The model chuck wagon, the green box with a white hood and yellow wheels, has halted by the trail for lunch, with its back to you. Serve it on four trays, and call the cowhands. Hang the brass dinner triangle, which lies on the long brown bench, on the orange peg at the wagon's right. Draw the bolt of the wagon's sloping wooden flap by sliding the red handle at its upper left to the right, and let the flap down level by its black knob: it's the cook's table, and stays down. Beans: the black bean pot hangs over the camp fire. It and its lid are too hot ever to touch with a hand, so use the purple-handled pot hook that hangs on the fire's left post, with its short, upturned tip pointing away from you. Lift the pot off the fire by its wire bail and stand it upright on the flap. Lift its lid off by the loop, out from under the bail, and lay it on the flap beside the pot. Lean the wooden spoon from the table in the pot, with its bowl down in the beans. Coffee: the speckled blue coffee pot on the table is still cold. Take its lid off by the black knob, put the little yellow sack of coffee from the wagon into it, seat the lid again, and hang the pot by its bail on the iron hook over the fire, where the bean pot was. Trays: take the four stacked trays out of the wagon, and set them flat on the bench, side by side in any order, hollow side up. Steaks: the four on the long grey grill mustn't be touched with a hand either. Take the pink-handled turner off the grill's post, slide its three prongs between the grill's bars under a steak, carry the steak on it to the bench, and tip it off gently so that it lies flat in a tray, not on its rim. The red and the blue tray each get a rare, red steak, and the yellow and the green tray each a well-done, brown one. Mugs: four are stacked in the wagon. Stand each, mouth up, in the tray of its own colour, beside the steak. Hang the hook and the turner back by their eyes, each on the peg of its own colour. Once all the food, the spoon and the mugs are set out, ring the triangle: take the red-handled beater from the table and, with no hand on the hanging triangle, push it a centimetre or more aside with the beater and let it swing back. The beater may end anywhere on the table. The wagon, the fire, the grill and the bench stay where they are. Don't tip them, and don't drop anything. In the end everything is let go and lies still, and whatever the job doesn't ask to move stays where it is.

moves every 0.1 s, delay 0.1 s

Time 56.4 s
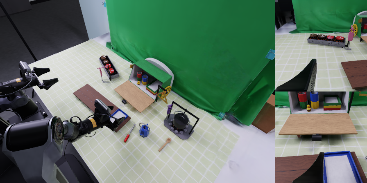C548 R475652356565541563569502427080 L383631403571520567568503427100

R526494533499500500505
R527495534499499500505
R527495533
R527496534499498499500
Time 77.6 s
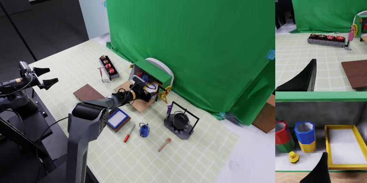C548 R513654394566542562569500427069 L383631403571520567568503427100

R476501474
R472501469
R478501477
R476501479
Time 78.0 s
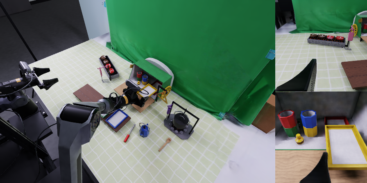C548 R504654386566542562569500427069 L383631403571520567568503427100

R472501478
R467501475
R462502481500500499490
R461503487
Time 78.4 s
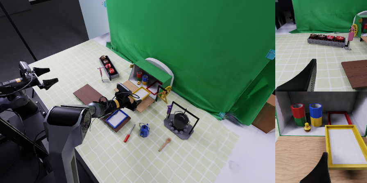C548 R494653380566541563570499428069 L383631403571520567568503427100

R460503491500500500490
R473503492
R473503493
R469503493499501499490
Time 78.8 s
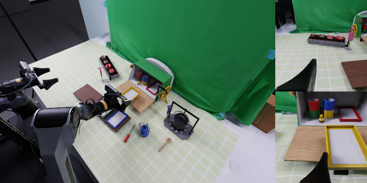C548 R480653379564541565571501430069 L383631403571520567568503427100

R463503493
R472503495
R472503496499500499490
R469504496
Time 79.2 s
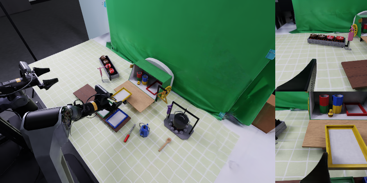C548 R468653378563541566572502430069 L383631403571520567568503427100

R464505496498500498490
R472506496498500498490
R472506496498500498490
R469506496
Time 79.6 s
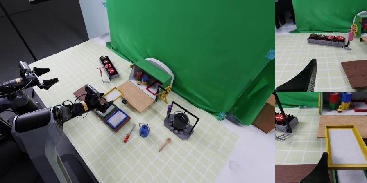C548 R457653379561541567573503432069 L383631403571520567568503427100

R463506496498500498490
R472507496498500498490
R472507495498500497490
R470507496498500497490
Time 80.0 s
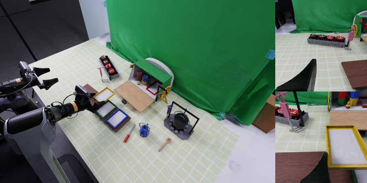C548 R445653379560542568574503433069 L383631403571520567568503427100

R468507496498500497490
R473507496498500498490
R481513496498501498490
R488517497498501497490
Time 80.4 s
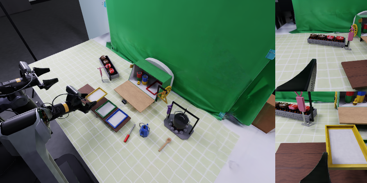C548 R434653379559542569575503434069 L383631403571520567568503427100

R492519497498502497490
R497519498498502497490
R501517498499502498490
R504515498
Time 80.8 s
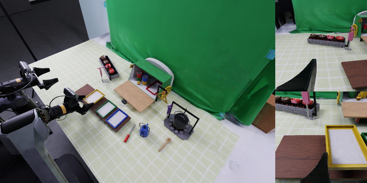C548 R431658379559542569575501434069 L383631403571520567568503427100

R505514498
R505513499
R504513499
R504512499
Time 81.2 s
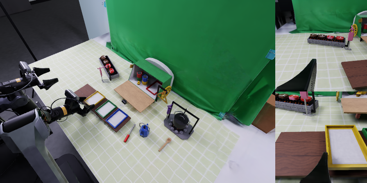C548 R431661379560542568575502433069 L383631403571520567568503427100

R504509499
R504507499
R503505499
R504506499
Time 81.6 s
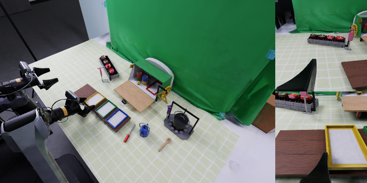C548 R431662379560542568575502433069 L383631403571520567568503427100

R504505499
R504505499
R503504499
R503502499
R503501499
